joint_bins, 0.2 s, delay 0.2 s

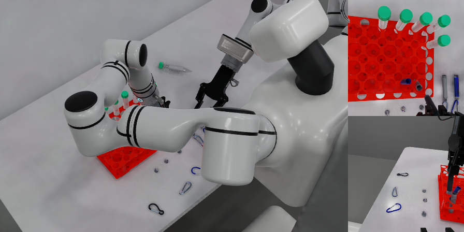R joints 30 96 -117 -57 106 69 -103, 294 -53 99, -6 77 -63, 99 12 5, 33. L joints -62 -81 -39 -84 94 -65 -58, 333 84 138, 1 -26 -97, -1 -97 26, 14. Camera -217 565 1118, 43 -42 -80, -70 -72 0

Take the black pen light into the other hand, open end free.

123 129 128 122 127 123 132 133 142 116 128 126 132 145 134 0
